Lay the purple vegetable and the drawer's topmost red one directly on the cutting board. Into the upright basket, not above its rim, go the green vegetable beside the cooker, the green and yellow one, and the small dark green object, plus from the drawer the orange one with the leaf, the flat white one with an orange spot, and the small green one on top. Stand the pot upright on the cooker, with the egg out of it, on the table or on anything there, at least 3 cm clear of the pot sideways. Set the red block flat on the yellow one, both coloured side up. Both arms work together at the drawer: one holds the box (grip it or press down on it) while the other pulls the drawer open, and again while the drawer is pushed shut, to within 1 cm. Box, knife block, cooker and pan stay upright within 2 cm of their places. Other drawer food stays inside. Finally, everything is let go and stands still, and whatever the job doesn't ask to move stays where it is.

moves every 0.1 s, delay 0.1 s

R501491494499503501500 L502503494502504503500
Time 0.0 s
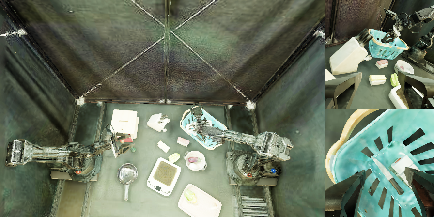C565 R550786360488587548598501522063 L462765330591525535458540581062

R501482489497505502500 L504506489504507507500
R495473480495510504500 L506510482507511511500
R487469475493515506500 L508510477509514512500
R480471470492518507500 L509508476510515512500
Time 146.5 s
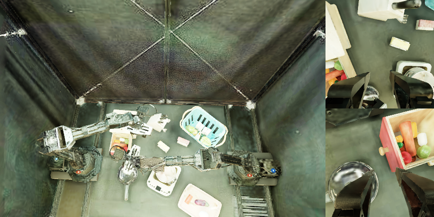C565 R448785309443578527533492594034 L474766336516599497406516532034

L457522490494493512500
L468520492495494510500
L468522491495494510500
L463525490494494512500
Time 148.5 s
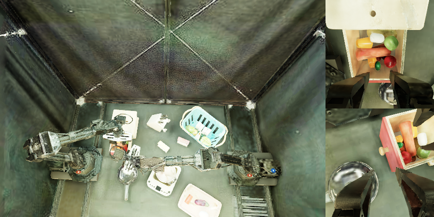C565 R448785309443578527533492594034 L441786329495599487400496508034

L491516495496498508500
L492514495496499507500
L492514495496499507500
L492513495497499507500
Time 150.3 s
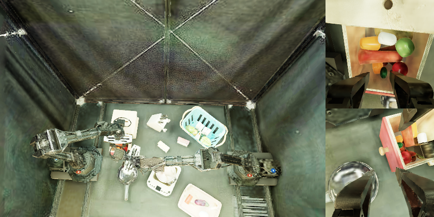C565 R448785309443578527533492594034 L437796327487598483401487500034

L500507498500499501500
L500507498500498501500
L500508497
L499508497500498501500
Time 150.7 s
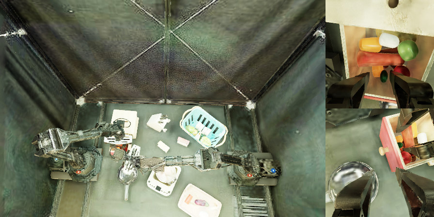C565 R448785309443578527533492594034 L437798326486597483401486498034

L500508497
L501505498
L501503498
hold
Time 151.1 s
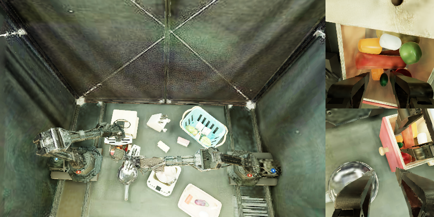C565 R448785309443578527533492594034 L437800326486597482401485496034

L501500498
hold
hold
hold
hold
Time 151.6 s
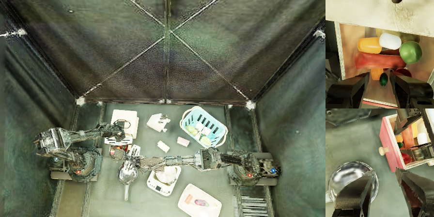C565 R448785309443578527533492594034 L437800326486597482401485496034

hold
hold
L500500500501499500466
L500500500500499500466
L500500501500500500472
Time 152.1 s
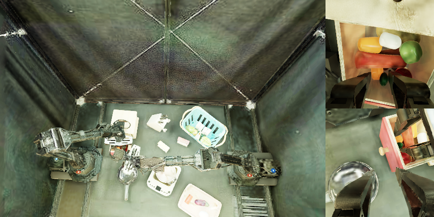C565 R448785309443578527533492594034 L437801326486597482401485496029

L500500500500500500472
L500499500500500500472
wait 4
R503503499504501499500 L501488501
R506506498509503498500 L501477501
R510511496515504498500 L503467502
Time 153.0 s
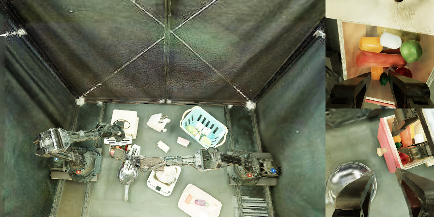C565 R449785312444577532535487593034 L436798325485597482401484496029

R512514490518503497500 L505463503
R512513487518502496500 L509461505501502497490
R511511490517502497500 L514459506502505494490
R509511494513502497500 L513468506502505495490
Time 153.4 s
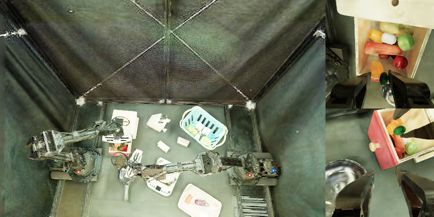C565 R452788309448570549538468587034 L438785326487598483401486498029

R506509496507501498500 L521472507502506494490
R504507497503500498500 L530474509503508493490
R503505498 L536472510503509492490
R503505497 L526481507502506494490
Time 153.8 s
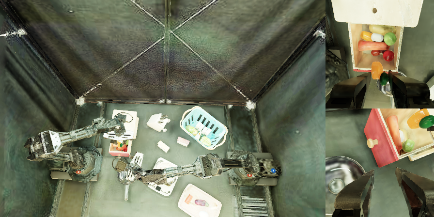C565 R453789309449567553539462584034 L446776328492599486400493506029

R502505497 L528484508502506494490
R503505497 L535485509503507493490
R502503497 L541483510503509492490
R501502496 L531487507503507494490
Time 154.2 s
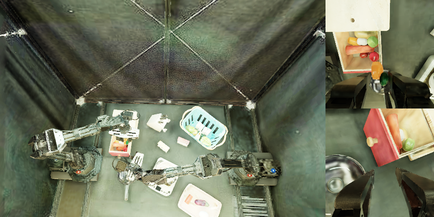C565 R454790309449567554538462584034 L456771330498599489401500514029

L532489509503506494490
L538488510503507493490
L544487512504509492490
L533490509503507494490
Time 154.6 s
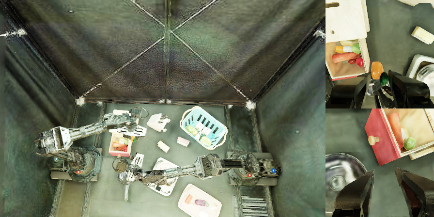C565 R454790308449567554538461584034 L467768333503600491403505523029

L533491508504507494490
L538491510505507493490
L545490512505509491490
L533491509504507493490
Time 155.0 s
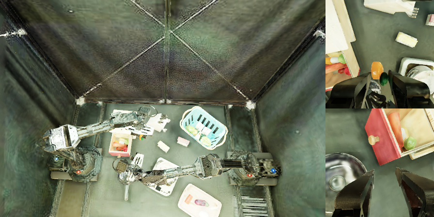C565 R454790308449567554538461584034 L478767335509599494406510531029

L533492510504506493490
L539491511505507493490
L545491511506509492490
L533492508505507493490
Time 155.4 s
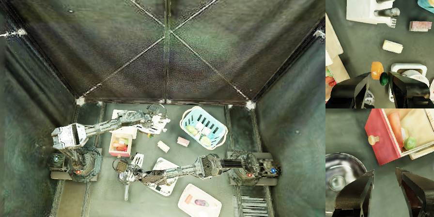C565 R454790308449567554538461584034 L490766338514599497409514539029

L534492509505506493490
L539492511505507493490
L545492512506509492490
L534492509505506493490
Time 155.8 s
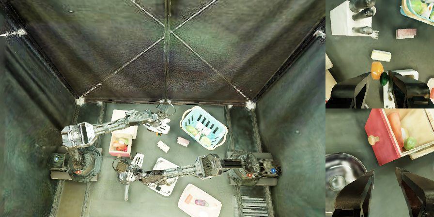C565 R454790308449567554538461584034 L501766341520598500414517548029

L534492509505506493490
L538492510506508492490
L544493511507509491490
L533492508506506493490
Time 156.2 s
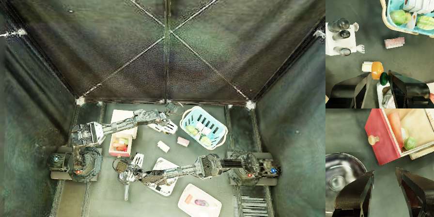C565 R454790308449567554538462584034 L513767344525597503419519555029

L534493508506506493490
L539494510507508492490
L544495511508509491490
L532492508506506493490
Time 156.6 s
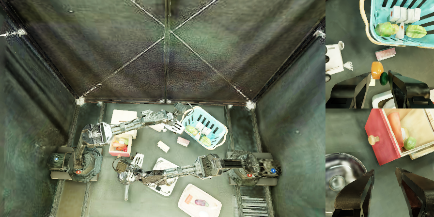C565 R454790308449567554538462584034 L524769346530595506425520563029

L532492509506506492490
L537495509507507492490
L543498511508508491490
L532494508506506493490
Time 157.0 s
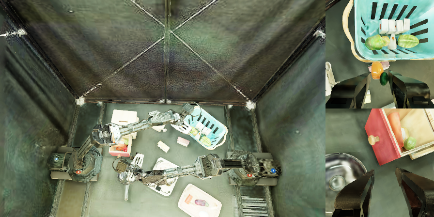C565 R454790308449567554538462584034 L536772349536593509431520570029

L530497507507506493490
L533500509508507492490
L537506510509508491490
L527498507507506492490
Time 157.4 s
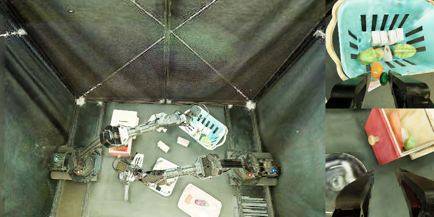C565 R454790308449567554538462584034 L546779351541591513437518576029

L519500505506505493490
L515501505505504493490
L513505504505504494490
L510504503504503495490
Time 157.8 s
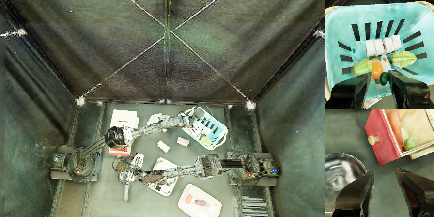C565 R454790308449567554538462584034 L551784353545588515442517579029

L508502502503502496490
L506500502502502497490
L505499502502501497490
L504498502502501497490
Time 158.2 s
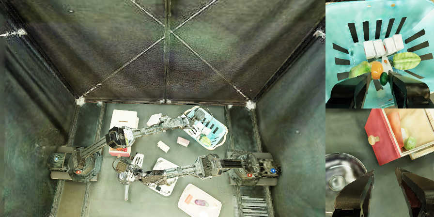C565 R454790308449567554538462584034 L552789353546587515443516581029

L504497502502501497490
L504496502502501497490
L504496501
L504494502
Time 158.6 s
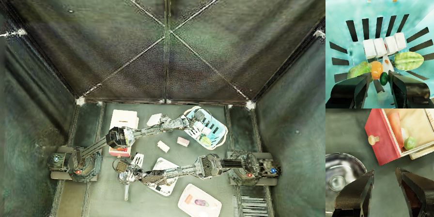C565 R454790308449567554538462584034 L552792353547587515443516581029

L504492502
L504489501
L504487501
L503488501
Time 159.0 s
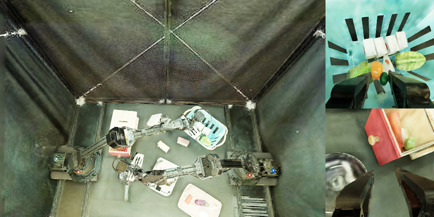C565 R454790308449567554538462584034 L552793353547587515443516581029

L503488502
L503488501
L502488501501500498514
L502489500501500498511
L502490500500500498509
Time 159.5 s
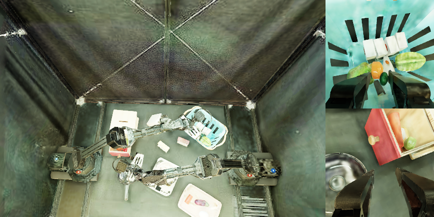C565 R454790308449567554538462584034 L553792353547587516444516581038

L502490501
L501492501
L501495501
L501495500
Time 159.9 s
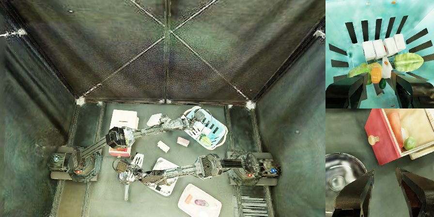C565 R454790308449567554538462584034 L553791353548586516444516581038

L501498500
hold
hold
hold
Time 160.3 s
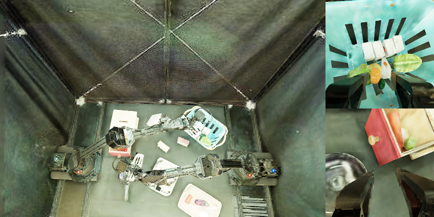C565 R454790308449567554538462584034 L553790353549586516444517581038

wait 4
L496489499
L493477497
L485460496
L479452494
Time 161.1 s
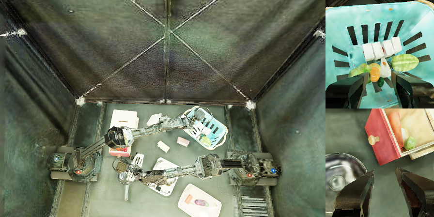C565 R454790308449567554538462584034 L551782353549586516444517581038

L466455493
L456463490
L454475491501501502500
L456485492501502503500
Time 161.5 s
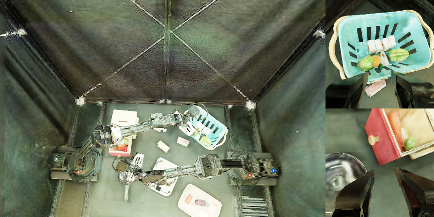C565 R454790308449567554538462584034 L539765349550585516445517582038

L458494493502503504500
L457500494502503504500
L456501494502504504500
L456503496503504504500
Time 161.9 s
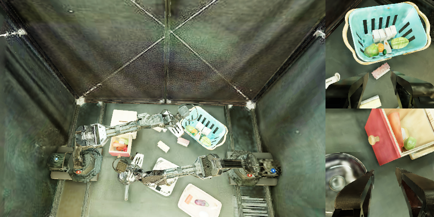C565 R454790308449567554538462584034 L525760346549586516449513585038

L455506497503504505500
L455510497503504505500
L455512497502504505500
L455513497502503505500
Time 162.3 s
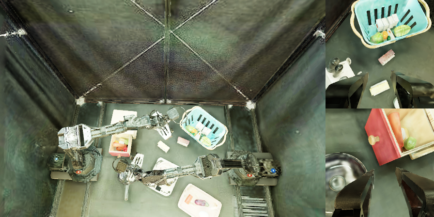C565 R454790308449567554538462584034 L510758343548586517454508589038

L455515496502503505500
L456518496502504505500
L456519496502504506500
L456521496502504506500
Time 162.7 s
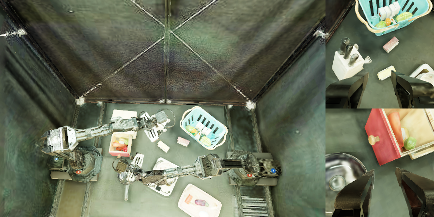C565 R454790308449567554538462584034 L496758341548586518459504591038

L455522496502504506500
L456524496502504506500
L456525495502504506500
L456526496502503507500
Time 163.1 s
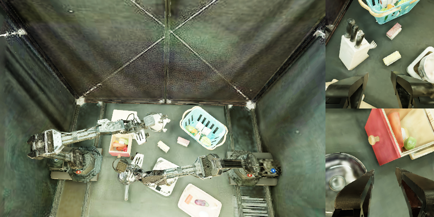C565 R454790308449567554538462584034 L481760339547586519465499594038

L457528496501504507500
L457530495501504507500
L457531496501503507500
L458534495501503507500
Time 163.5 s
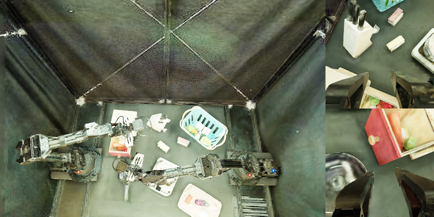C565 R454790308449567554538462584034 L467764337546587520471494595038

L459536495501504507500
L459537496501504508500
L462542497500503508500
L467544497500503508500
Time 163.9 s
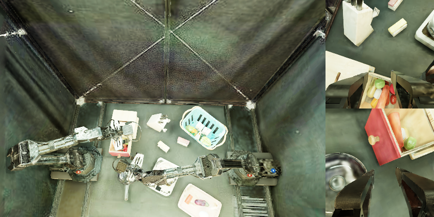C565 R454790308449567554538462584034 L454770335545587521478488597038

L472543498499503507500
L476538498498502507500
L484536499498500507500
L490533499498500506500
